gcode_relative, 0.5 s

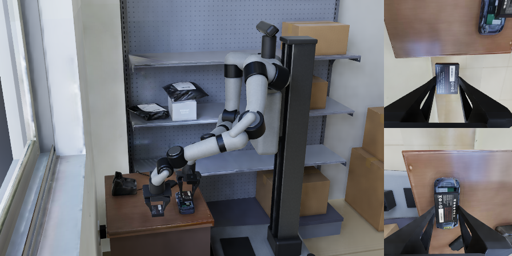R 345 155 63, 9 17 -98, 99 4 10, 46. L 473 331 106, 1 -21 -98, -100 -5 0, 45. Camera 494 1736 935, -10 -93 -34, -99 11 0

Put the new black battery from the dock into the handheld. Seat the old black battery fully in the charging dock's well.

T1 G91 G1 X-1.6 Y-0.2 Z-11.7 A0.0 B0.0 C0.0 S35.6
T2 G91 G1 X0.0 Y0.0 Z0.0 A0.0 B0.0 C0.0 S35.5
